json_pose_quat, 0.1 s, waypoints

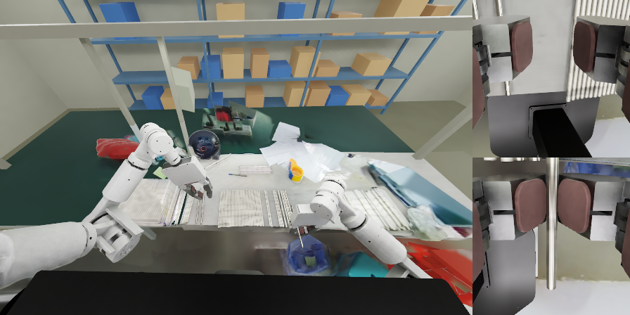R 363 -311 -8, -1 0 -100, -1 -100 0, 15. L 505 180 119, 1 -27 -96, 4 -96 27, 43. Base. Camera 63 -2 886, 69 2 -73, 2 -100 -1
{"right": {"position": [0.363, -0.311, -0.008], "rotation": [0.001, -1.000, 0.004, 0.003], "gripper": 0.015}, "left": {"position": [0.505, 0.180, 0.119], "rotation": [0.135, 0.991, 0.018, 0.003], "gripper": 0.043}, "base": [0.000, 0.000, 0.000]}

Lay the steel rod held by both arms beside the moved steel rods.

{"right": {"position": [0.361, -0.311, 0.004], "rotation": [-0.002, -1.000, 0.002, 0.004]}, "left": {"position": [0.505, 0.179, 0.119], "gripper": 0.048}}
